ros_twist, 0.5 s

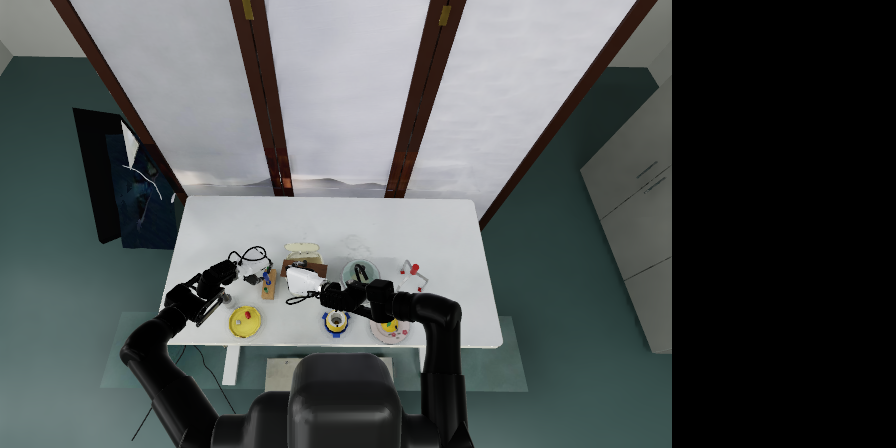R 439 83 166, 24 2 -97, 4 100 3, 23, tips -53 128 177, -58 175 195, -58 128 143, -77 133 132, -96 140 122. L 479 215 92, -17 -30 -94, 82 -57 3, 15, tips 38 119 197, 41 171 209, 43 126 150, 64 130 145, 85 133 139. Camera 22 -6 1269, 49 -1 -87, 0 -100 1

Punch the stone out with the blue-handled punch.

right_twist: {linear: {x: -0.143, y: -0.038, z: -0.071}, angular: {x: 0.00, y: 0.00, z: 0.00}}
right_gripper: {position: 0.031}
right_thumb: {thumb_x: 0.000, thumb_y: 0.000, thumb_z: 0.000}
right_index: {index_x: 0.000, index_y: 0.000, index_z: 0.000}
right_middle: {middle_x: 0.000, middle_y: 0.000, middle_z: 0.000}
right_ring: {ring_x: 0.000, ring_y: 0.000, ring_z: 0.000}
right_little: {little_x: 0.000, little_y: 0.000, little_z: 0.000}
left_twist: {linear: {x: 0.002, y: -0.003, z: 0.088}, angular: {x: 0.00, y: 0.00, z: 0.00}}
left_gripper: {position: 0.000}
left_thumb: {thumb_x: 0.000, thumb_y: 0.000, thumb_z: 0.000}
left_index: {index_x: 0.000, index_y: 0.000, index_z: 0.000}
left_middle: {middle_x: 0.000, middle_y: 0.000, middle_z: 0.000}
left_ring: {ring_x: 0.000, ring_y: 0.000, ring_z: 0.000}
left_little: {little_x: 0.000, little_y: 0.000, little_z: 0.000}
